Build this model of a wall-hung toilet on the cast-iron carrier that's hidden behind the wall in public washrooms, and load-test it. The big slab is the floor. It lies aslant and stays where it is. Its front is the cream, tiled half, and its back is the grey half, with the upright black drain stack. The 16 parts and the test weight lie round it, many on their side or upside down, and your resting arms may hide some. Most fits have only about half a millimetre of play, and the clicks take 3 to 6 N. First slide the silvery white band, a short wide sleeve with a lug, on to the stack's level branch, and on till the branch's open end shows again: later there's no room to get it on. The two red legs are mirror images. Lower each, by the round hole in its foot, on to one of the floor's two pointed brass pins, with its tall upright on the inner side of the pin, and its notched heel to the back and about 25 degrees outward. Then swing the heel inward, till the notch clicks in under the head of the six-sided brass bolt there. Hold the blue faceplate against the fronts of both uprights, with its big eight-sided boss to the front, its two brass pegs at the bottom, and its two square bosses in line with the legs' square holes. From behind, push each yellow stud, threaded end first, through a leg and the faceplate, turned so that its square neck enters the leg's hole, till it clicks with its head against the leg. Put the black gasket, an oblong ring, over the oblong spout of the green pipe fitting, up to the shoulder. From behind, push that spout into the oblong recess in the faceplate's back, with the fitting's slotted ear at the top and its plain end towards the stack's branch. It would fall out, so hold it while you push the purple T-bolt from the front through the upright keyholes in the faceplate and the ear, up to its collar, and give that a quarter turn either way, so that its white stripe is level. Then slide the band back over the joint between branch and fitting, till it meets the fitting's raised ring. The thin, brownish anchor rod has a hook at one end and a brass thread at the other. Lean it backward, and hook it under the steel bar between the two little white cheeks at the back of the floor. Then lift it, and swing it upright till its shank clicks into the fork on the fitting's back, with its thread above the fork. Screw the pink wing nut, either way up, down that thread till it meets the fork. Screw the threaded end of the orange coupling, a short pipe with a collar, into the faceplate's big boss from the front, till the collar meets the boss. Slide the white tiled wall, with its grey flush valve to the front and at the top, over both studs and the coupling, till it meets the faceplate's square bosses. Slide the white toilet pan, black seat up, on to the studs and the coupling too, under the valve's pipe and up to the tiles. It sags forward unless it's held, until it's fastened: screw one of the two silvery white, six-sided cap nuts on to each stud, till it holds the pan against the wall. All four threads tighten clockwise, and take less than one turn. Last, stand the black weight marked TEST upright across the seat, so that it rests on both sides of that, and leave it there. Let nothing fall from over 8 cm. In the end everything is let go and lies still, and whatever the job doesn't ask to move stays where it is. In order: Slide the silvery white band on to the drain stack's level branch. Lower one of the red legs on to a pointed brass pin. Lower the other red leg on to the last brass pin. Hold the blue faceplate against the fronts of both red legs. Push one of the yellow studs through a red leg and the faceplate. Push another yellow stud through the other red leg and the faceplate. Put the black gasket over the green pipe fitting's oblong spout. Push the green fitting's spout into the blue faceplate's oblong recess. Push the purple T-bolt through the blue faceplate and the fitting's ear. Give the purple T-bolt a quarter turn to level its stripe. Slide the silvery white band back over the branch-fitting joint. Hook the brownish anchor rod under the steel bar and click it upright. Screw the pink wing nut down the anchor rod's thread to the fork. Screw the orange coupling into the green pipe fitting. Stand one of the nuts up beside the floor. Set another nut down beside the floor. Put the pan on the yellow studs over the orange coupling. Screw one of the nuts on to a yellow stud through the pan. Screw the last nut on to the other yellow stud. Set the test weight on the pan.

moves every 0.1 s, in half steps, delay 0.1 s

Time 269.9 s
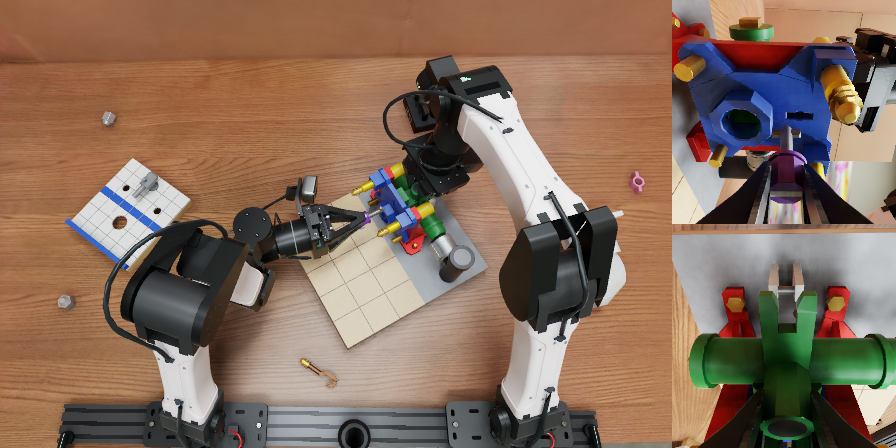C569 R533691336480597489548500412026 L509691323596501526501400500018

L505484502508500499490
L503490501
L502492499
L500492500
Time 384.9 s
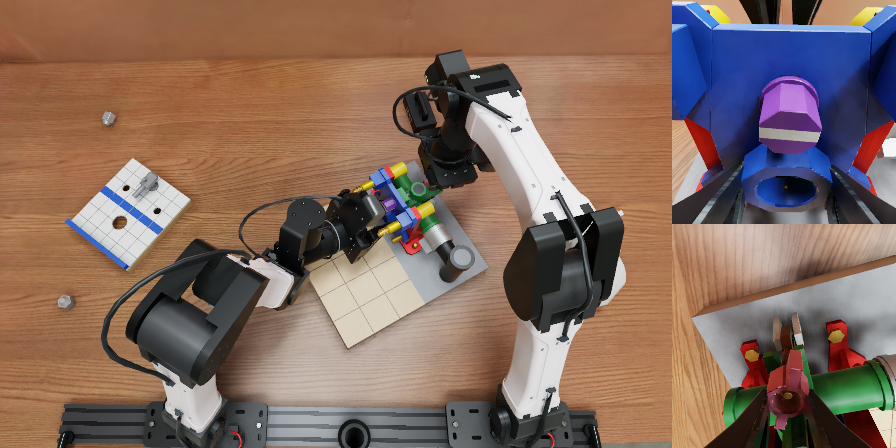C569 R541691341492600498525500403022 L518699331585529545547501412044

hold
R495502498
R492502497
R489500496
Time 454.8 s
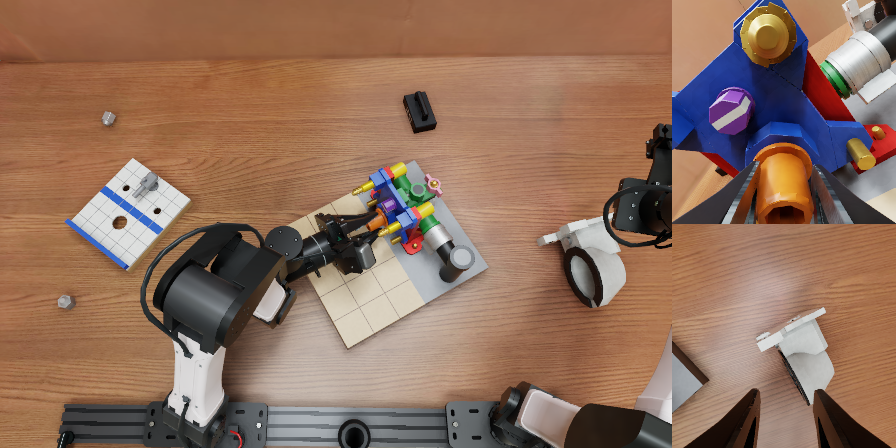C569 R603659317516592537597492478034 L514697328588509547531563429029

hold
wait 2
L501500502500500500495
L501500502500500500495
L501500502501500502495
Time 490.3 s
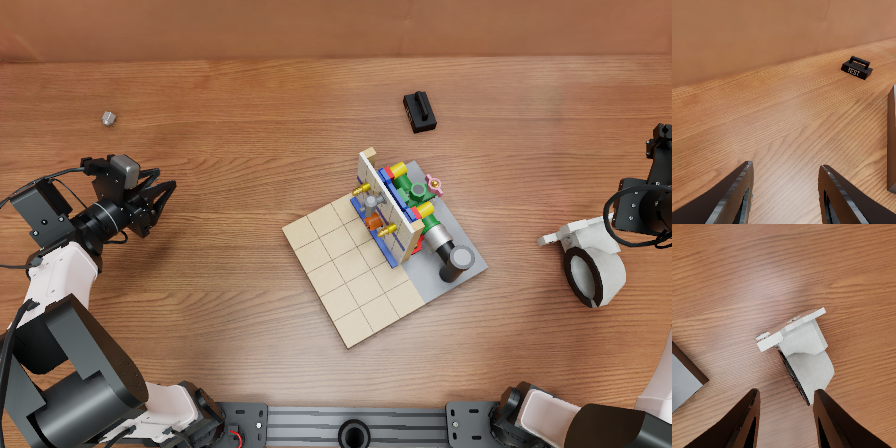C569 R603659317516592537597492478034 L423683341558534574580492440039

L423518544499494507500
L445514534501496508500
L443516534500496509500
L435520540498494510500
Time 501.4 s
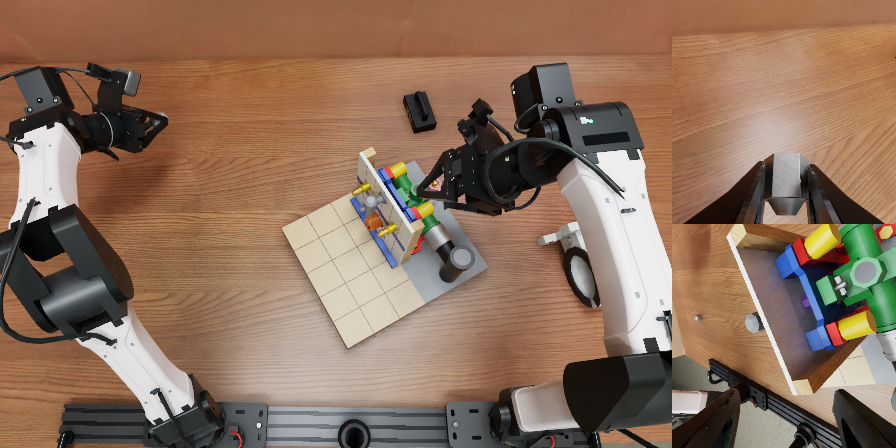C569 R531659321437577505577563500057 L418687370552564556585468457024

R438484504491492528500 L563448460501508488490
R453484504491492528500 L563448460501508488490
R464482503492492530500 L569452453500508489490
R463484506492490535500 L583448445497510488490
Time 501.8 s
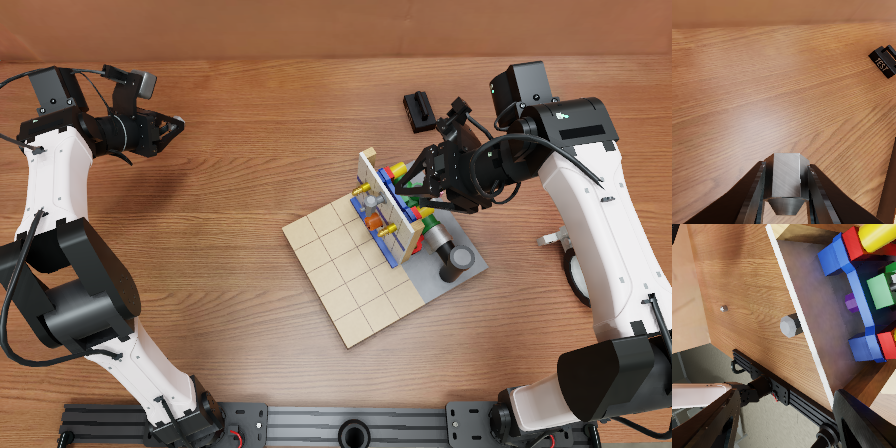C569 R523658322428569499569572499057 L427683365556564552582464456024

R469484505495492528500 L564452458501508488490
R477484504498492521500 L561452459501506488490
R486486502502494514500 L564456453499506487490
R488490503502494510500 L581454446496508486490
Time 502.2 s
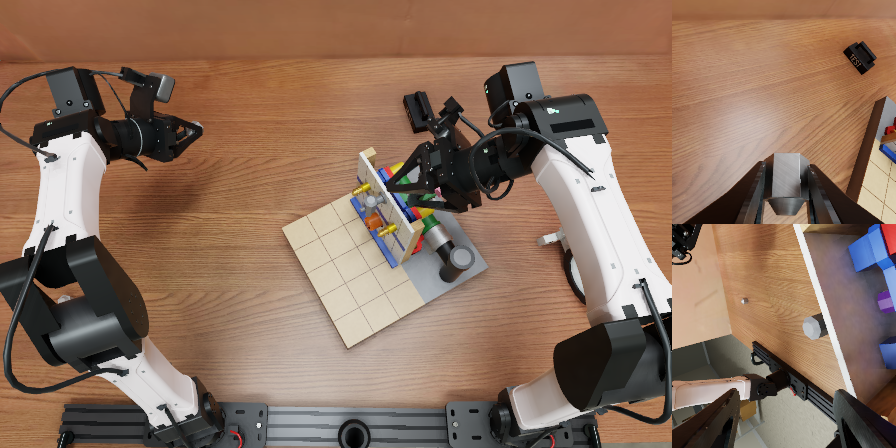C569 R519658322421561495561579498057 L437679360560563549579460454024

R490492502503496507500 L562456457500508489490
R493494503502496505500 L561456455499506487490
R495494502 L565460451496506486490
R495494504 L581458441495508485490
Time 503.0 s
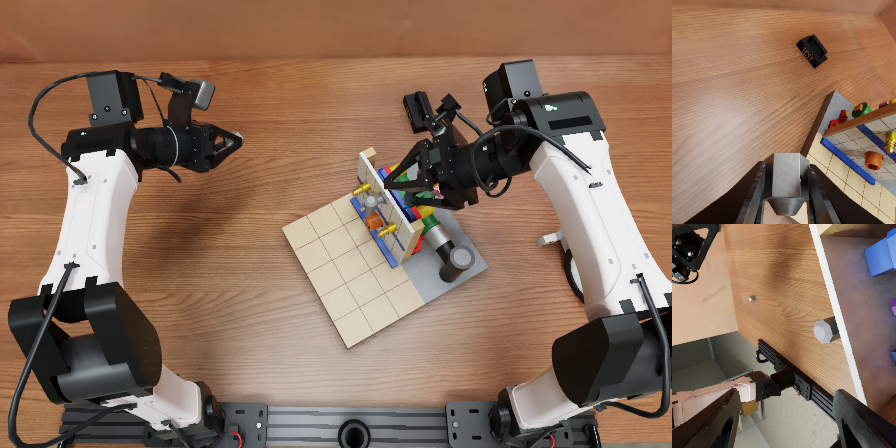C569 R518657322419558494558581500057 L456671349568561541573452452024

L558464454497506488490
L557466452496506486490
L560468449493506485490
L577462441493510484490
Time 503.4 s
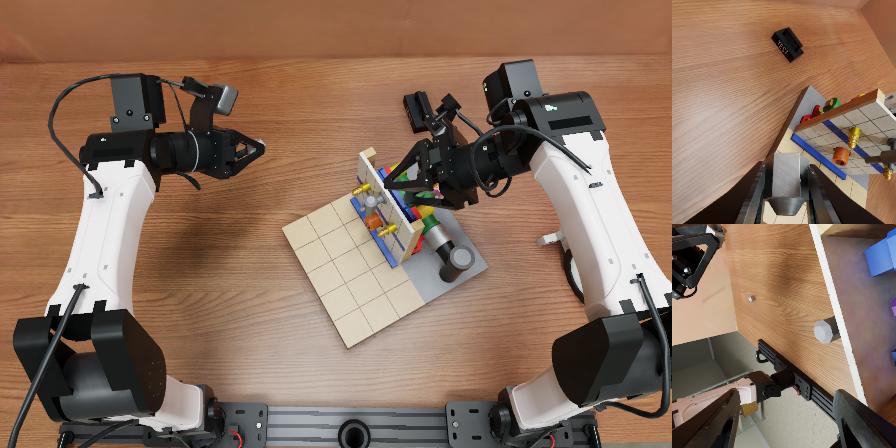C569 R518657323419558494558581500057 L466667344571560537570447451024

L556466455496508486490
L555466456496508486490
L559468451493508485490
L574464440493510484490
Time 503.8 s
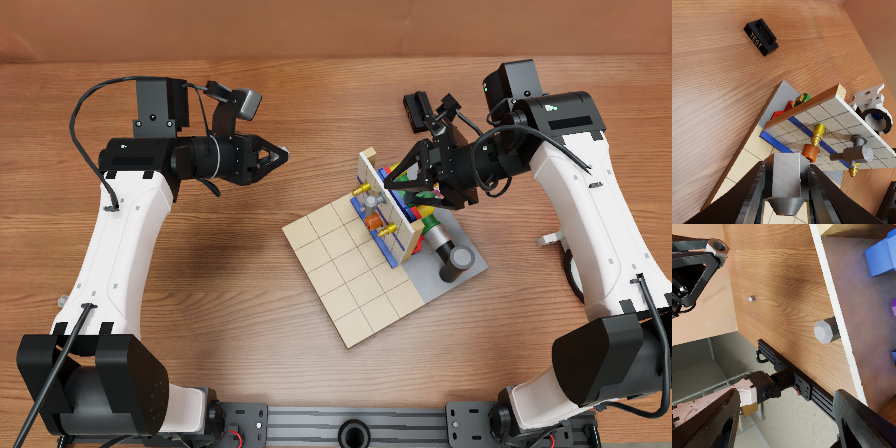C569 R518657323419558494558581500057 L476664339575558531565443451024

L555468451495508485490
L547470454493508484490
L543474459491508484490
L547476454491510484490
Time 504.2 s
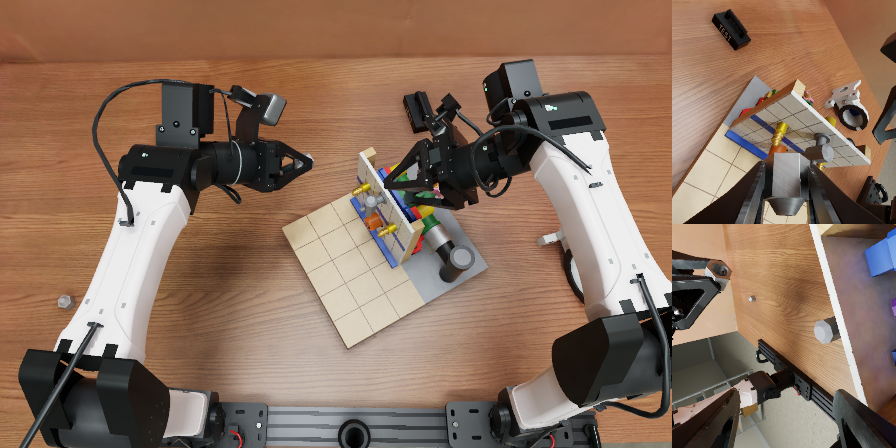C569 R518657323419558494558581500057 L485661334579555526560438450024

L542474457493510485490
L535474460493508485490
L521480469497506488490
L517482470494508487490
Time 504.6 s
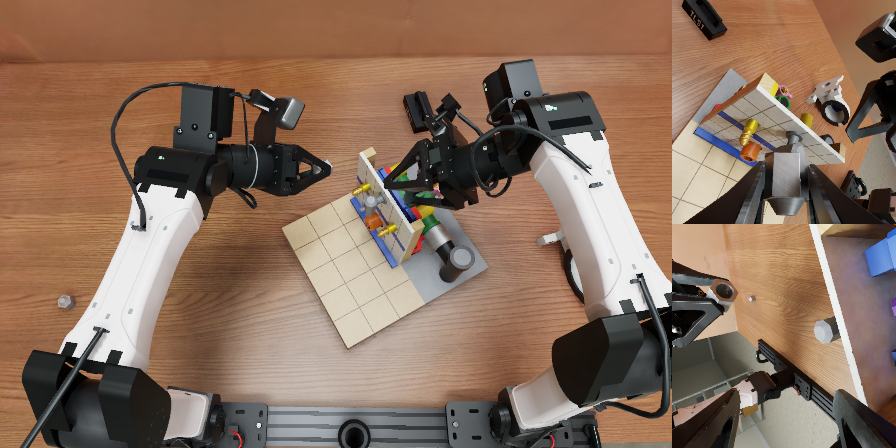C569 R518657323419558494558581500057 L492659330582553521556433451024

L516482468494510487490
L520482467493512485490
L521482469493512485490
L520482471493512485490
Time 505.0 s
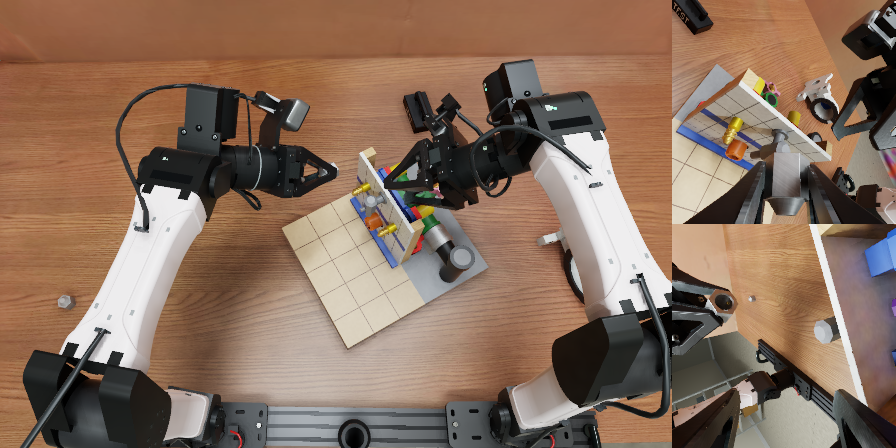C569 R518657323419558494558581500057 L494658328585550518552429452024

L521484473493512485490
L516486477494510487490
L511490482496508491490
L506492484497506493490
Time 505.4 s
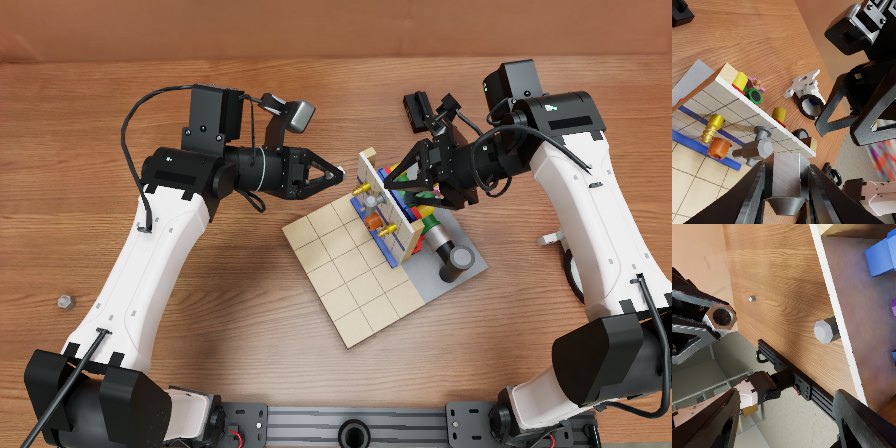C569 R518657323419558494558581500057 L496656326587547514547426452024

L505494487498506495490
L505494487498504495490
L506492489499504494490
L504494489500504496490
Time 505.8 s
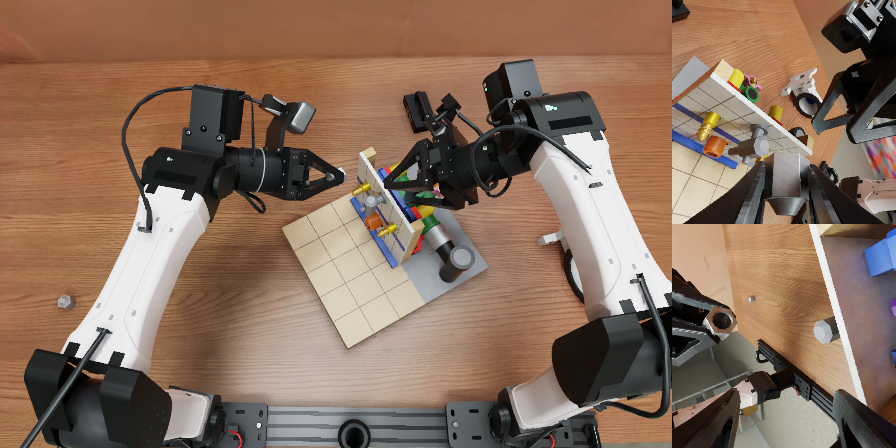C569 R518657323419558494558581500057 L497656326588546512546425453024

L503496492
L501498493
L500500496
L498500496
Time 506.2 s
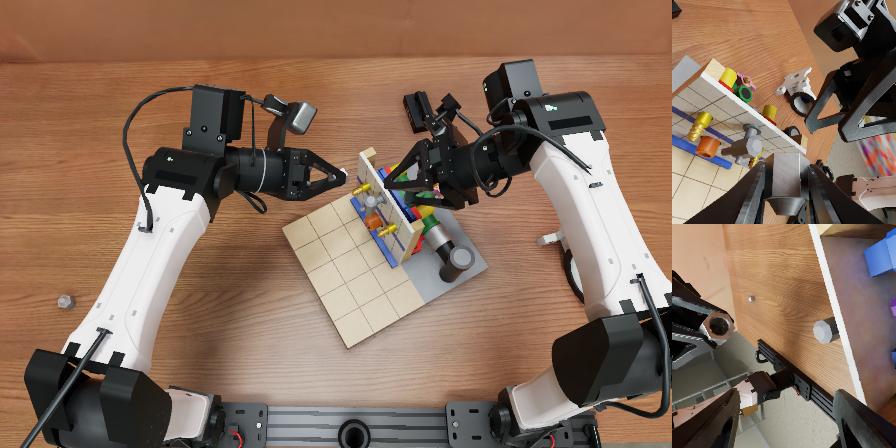C569 R518657323419558494558581500057 L497655325589544511544424452024

hold
hold
hold
hold
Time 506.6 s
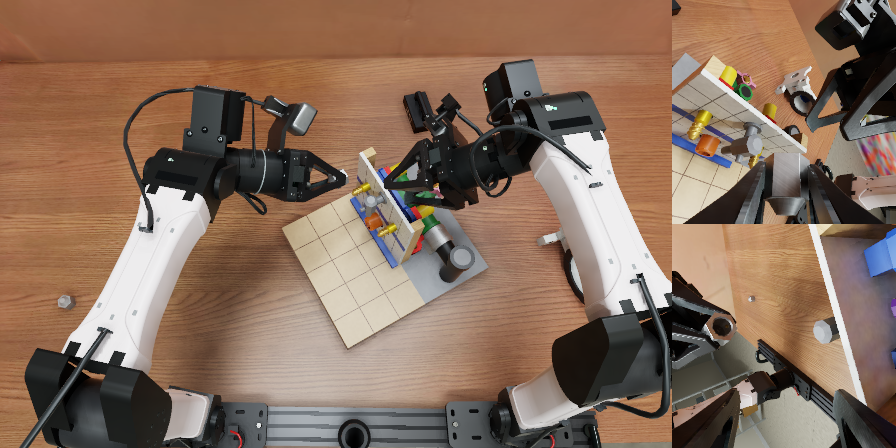C569 R518657323419558494558581500057 L497656325589544511544424453024

hold
hold
hold
hold
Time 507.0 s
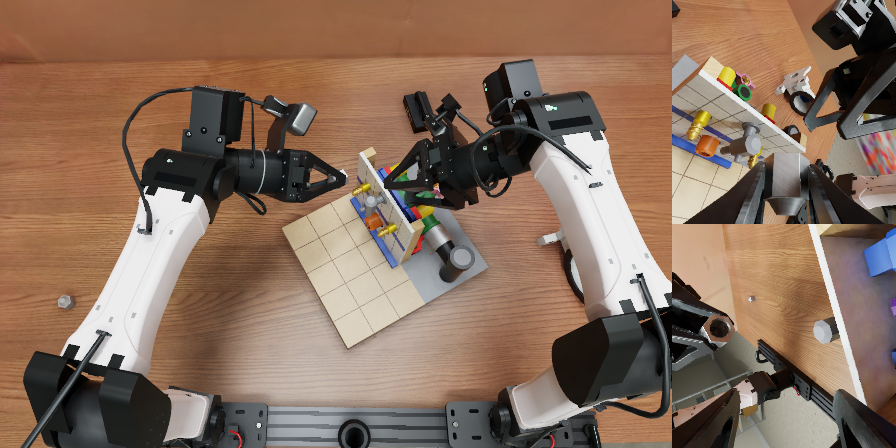C569 R518657323419558494558581500057 L497655325589544511544424452024

hold
L496504502487492506490
L495508502474482512490
L492512506465476516490
L491510513464470516490
L483510521464468518490
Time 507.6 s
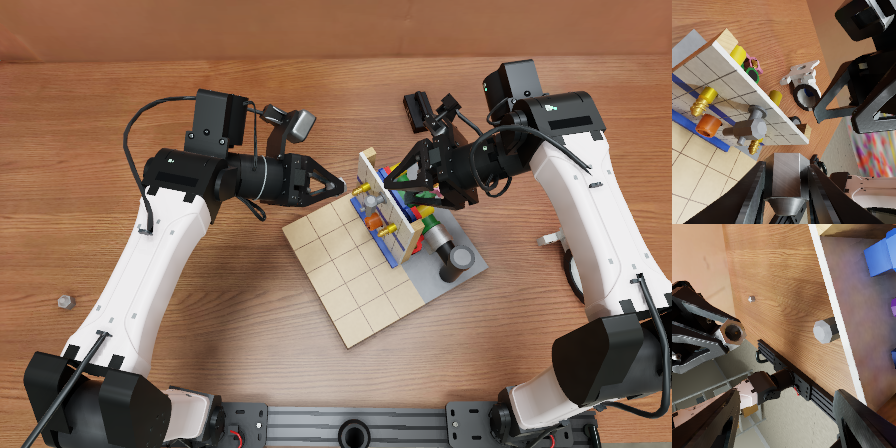C569 R518657323419558494558581500057 L496658322586550509550420465024

L478518525461466520490
L475528527461466520490
L474538529459466521490
L471548528457466522490
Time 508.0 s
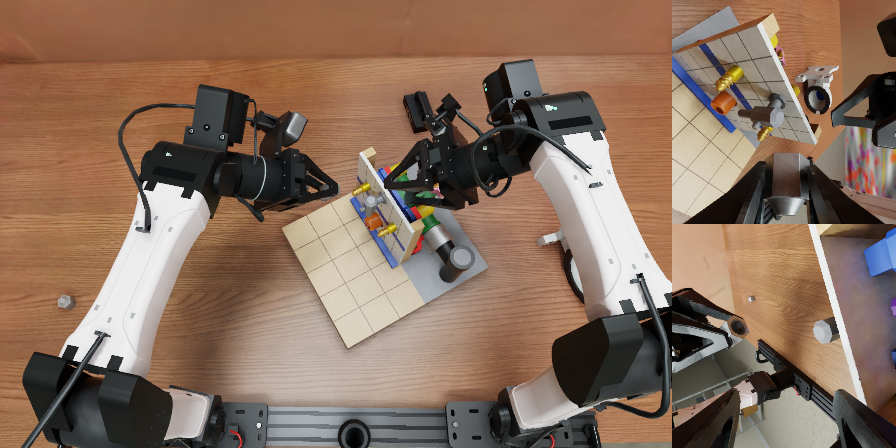C569 R518657323419558494558581500057 L494660321580559509559420489024

L469548529459466521490
L467552528459466521490
L464554527459464521490
L460556529459464521490
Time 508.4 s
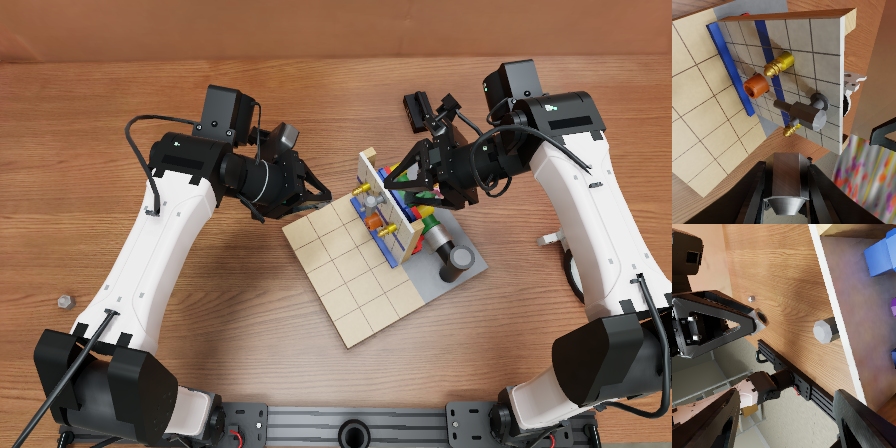C569 R518657323419558494558581500057 L491668321574567505566427514024

L459558530460464523490
L457562531458464523490
L458564528458464523490
L458568528460464523490
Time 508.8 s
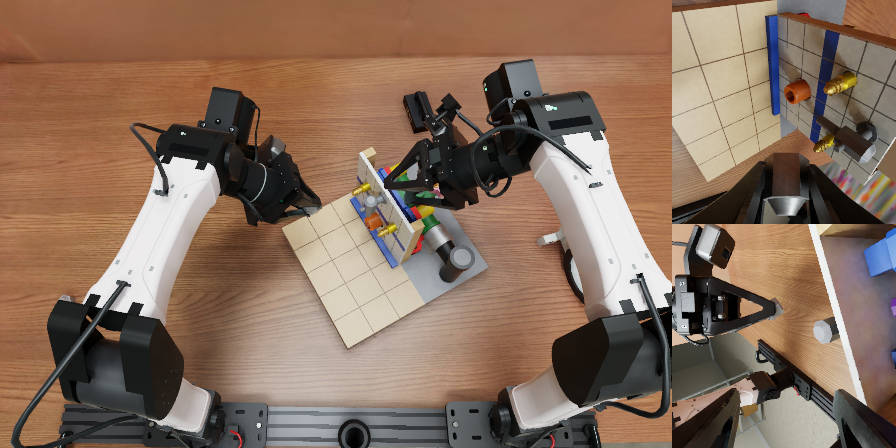C569 R518657323419558494558581500057 L486676321567574499569439538024

L459570525460464523490
L460572523458464523490
L462576522456466524490
L463578521456466524490
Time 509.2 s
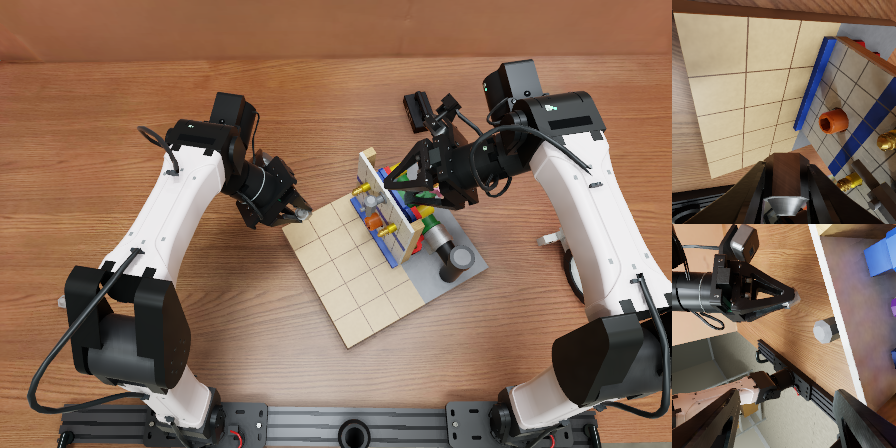C569 R518657323419558494558581500057 L483686322560579492567455559024

L464578523458466523490
L470554520471472518490
L473550519473474519490
L477546517475476518490
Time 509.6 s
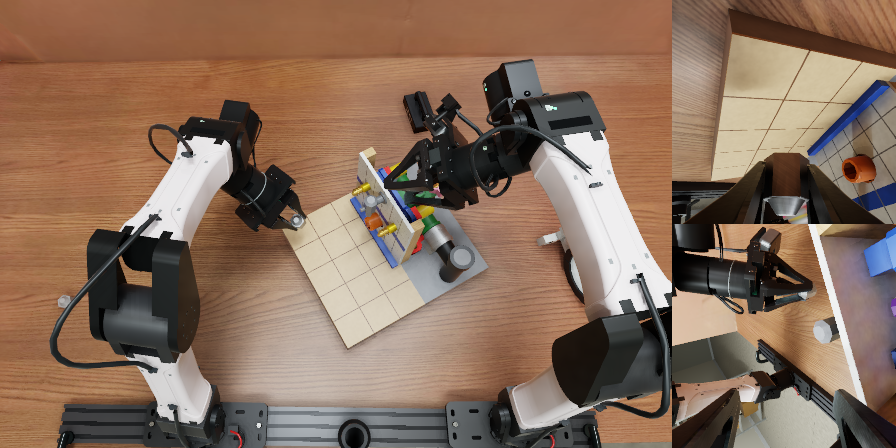C569 R518657323419558494558581500057 L480695322556581483562472573024

L479552516472478517490
L480544514478482514490
L482536515482484515490
L482530515486486513490
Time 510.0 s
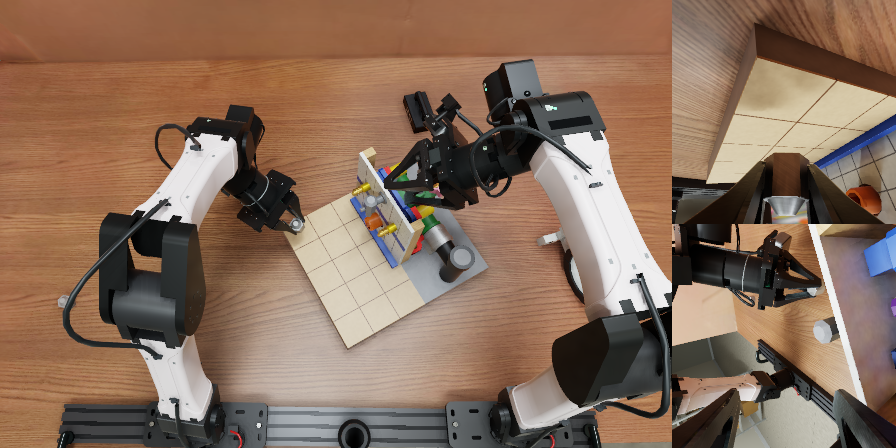C569 R518657323419558494558581500057 L479701322553582478558484580024

L485532516486486513490
L486534513486486513490
L486532513486488513490
L487532515486488513490
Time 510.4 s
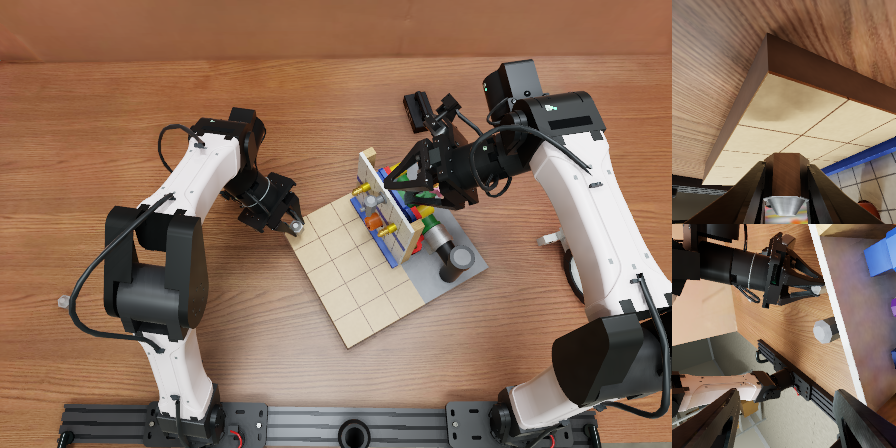C569 R518657323419558494558581500057 L479704322552582476554490583024

L489532514488490512490
L488526512490492511490
L490520511492494510490
L490516511495494509490
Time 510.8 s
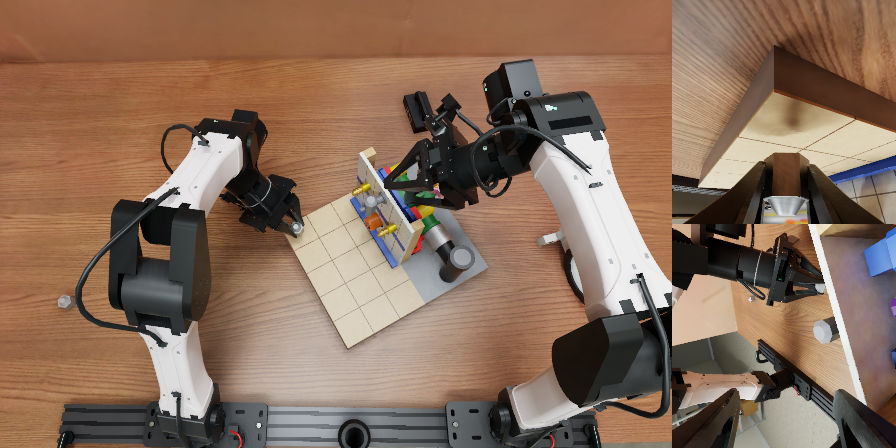C569 R518657323419558494558581500057 L479706323552582474552494585024

L490514511495494509490
L489514509495494509490
L489514509495496509490
L491514509496496506490
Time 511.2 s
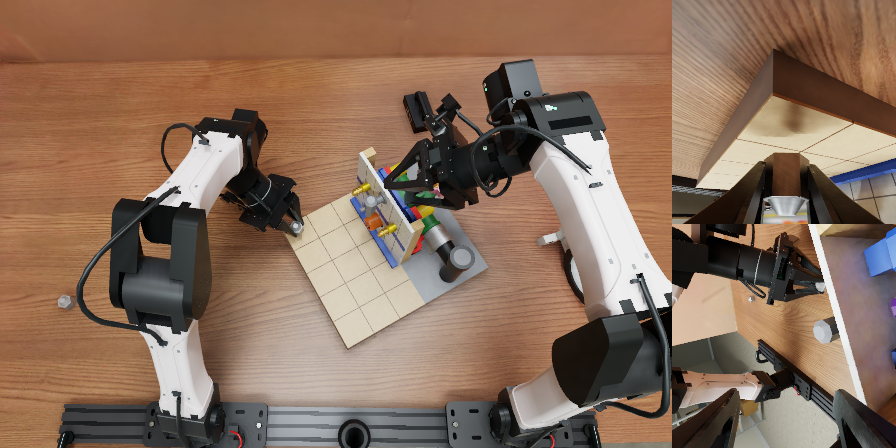C569 R518657323419558494558581500057 L479706323551582474551495586024

L494510505497498503490
L495504502
L496500502
hold
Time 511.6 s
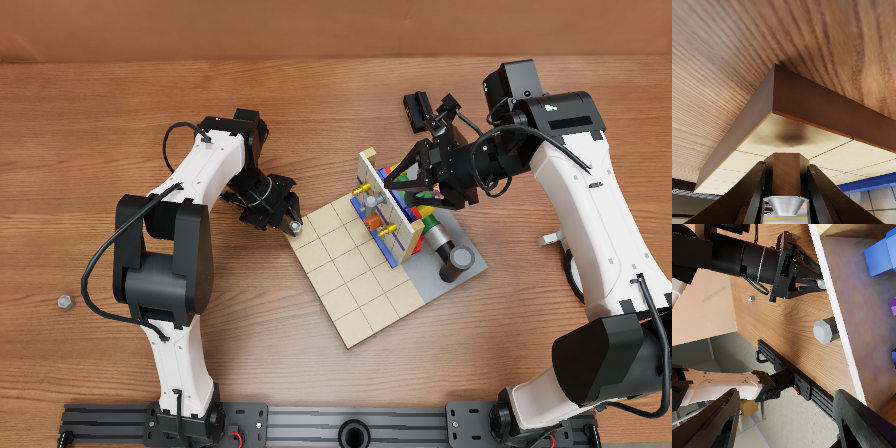C569 R518657323419558494558581500057 L478708324549583473551498586024

hold
L496504502501498502490
L495510502500498504490
L496512502
L496516502500498504490
L496518502
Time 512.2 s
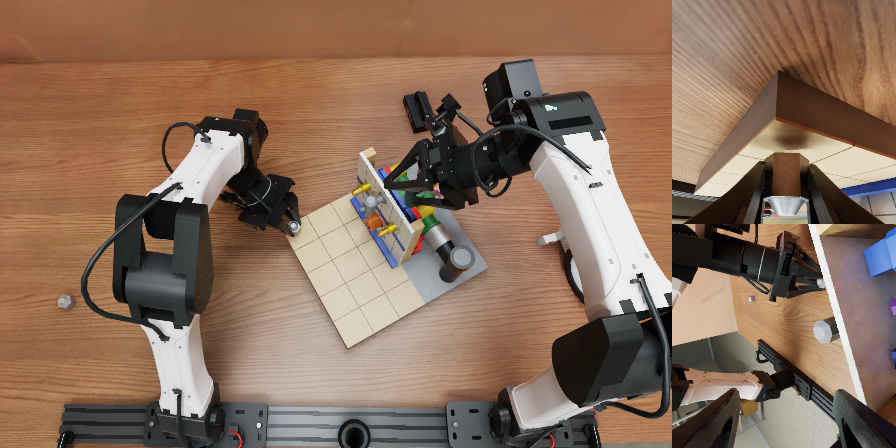C569 R518657323419558494558581500057 L478709324548584474550499587024

L497516499
L498512496
L498510495
L498508495
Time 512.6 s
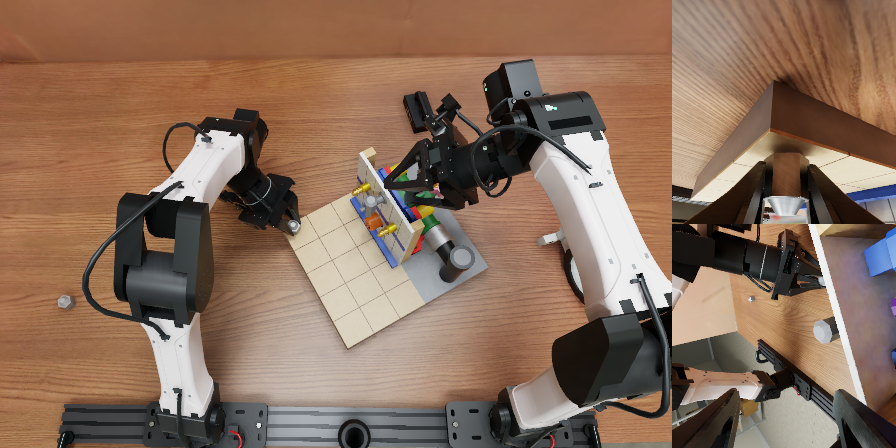C569 R518657323419558494558581500057 L477710325547584474550499587024

L499508494
L499508494
L499508494
L499508492
L499506492
L499504494
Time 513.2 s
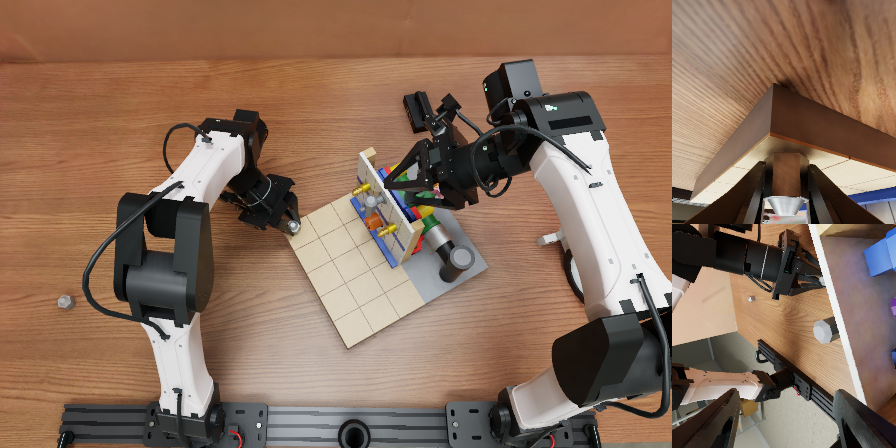C569 R518657323419558494558581500057 L477710325547584474550499587024

hold
hold
L500500500500498500514
L500500500500498500514
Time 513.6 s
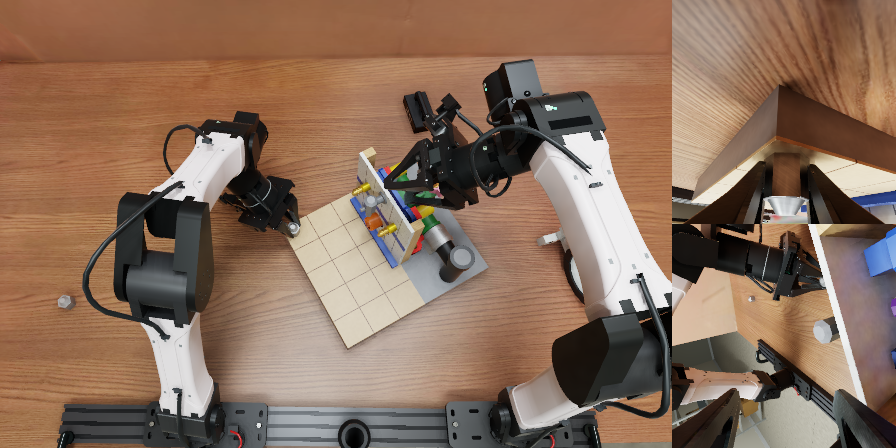C569 R518657323419558494558581500057 L477711324547584474550499587025

L500500500500498500511
hold
hold
hold
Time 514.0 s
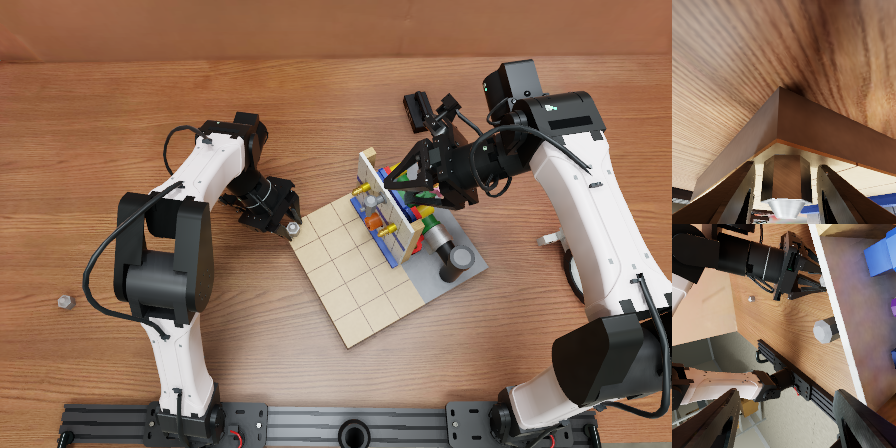C569 R518657323419558494558581500057 L477711324547584474549500587036

L490480507
L477462513
L468442521
L468430536511502500500
L481448531513504499500
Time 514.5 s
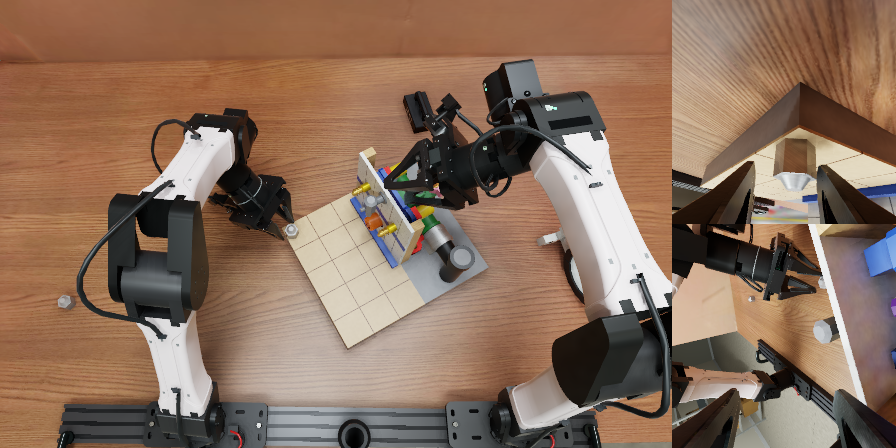C569 R518657323419558494558581500057 L473706324548583471546504589036

L493470523513506499500
L500482515511506500500
L501482513509506500500
L501482513509504500500
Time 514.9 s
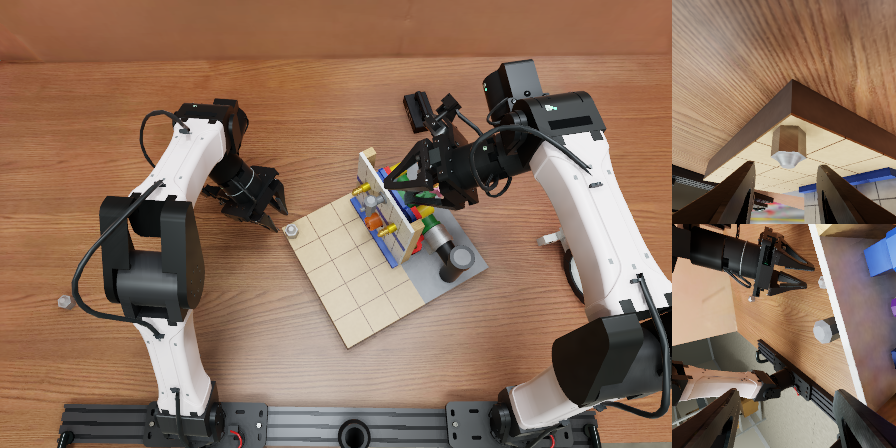C569 R518657323419558494558581500057 L471703326548584473546502589036

L501482513509504500500
L502484510506504499500
L501488506506504499500
L502492504
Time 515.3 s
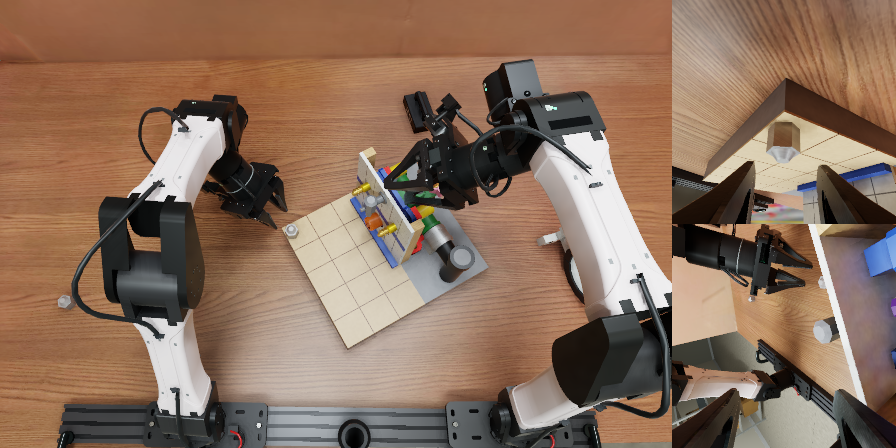C569 R518657323419558494558581500057 L471702327547584474548500588036

L503494501
L503494501
L501494502
L501494502
L501496502
L501496502
